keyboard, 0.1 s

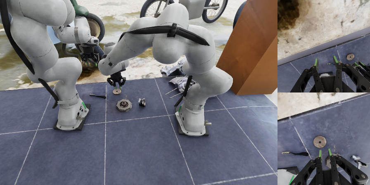R -154 719 808, 4 100 1, 100 -4 0, 29. L -369 627 977, 0 100 0, 100 0 -9, 62. Camera 788, 0 69 72, 100 0 0

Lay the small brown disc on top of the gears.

R> a5 f6 w7 j1
